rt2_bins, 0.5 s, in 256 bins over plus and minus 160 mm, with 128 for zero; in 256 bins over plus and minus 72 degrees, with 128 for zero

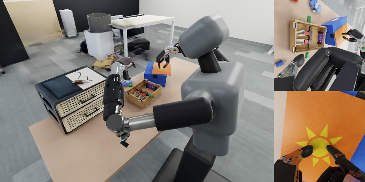R 442 -393 119, 2 1 -100, 72 69 2, 26, tips 23 25 160, 9 59 150, -2 34 79, -16 33 80, -26 24 71. L 403 54 281, 18 -68 -71, 7 -71 70, 61, tips -23 1 164, -11 76 149, 2 34 81, 17 33 81, 27 23 72. Camera -56 613 679, 49 -64 -59, -80 -61 0

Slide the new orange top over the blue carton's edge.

0 123 125 128 128 128 128 173 128 128 128 128 128 128 128 128 128 128 128 128 128 128 128 128 128 128 128 128 128 91 128 128 128 128 128 128 128 128 128 128 128 128 128 128 128
